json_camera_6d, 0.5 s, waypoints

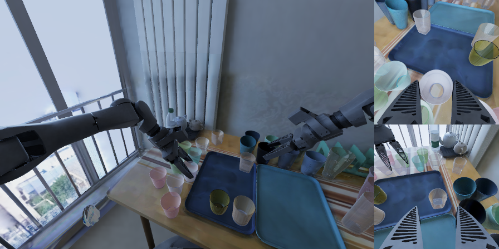R 352 113 648, -51 51 70, 57 -41 71, 89. L 14 197 681, 57 71 41, 0 50 -87, 81. Base. Camera 580, 0 -87 -50
{"right": {"position": [0.352, 0.113, 0.648], "rotation": [-0.645, -0.759, 0.086, 0.572, -0.406, 0.713], "gripper": 0.089}, "left": {"position": [0.014, 0.197, 0.681], "rotation": [0.820, -0.495, -0.286, 0.000, 0.500, -0.866], "gripper": 0.081}, "base": [0.000, 0.000, 0.000]}

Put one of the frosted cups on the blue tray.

{"right": {"position": [0.352, 0.113, 0.647], "rotation": [-0.645, -0.760, 0.084, 0.571, -0.406, 0.713], "gripper": 0.089}, "left": {"position": [0.016, 0.198, 0.679], "rotation": [0.820, -0.494, -0.289, -0.002, 0.501, -0.865], "gripper": 0.072}, "base": [0.000, 0.000, 0.000]}
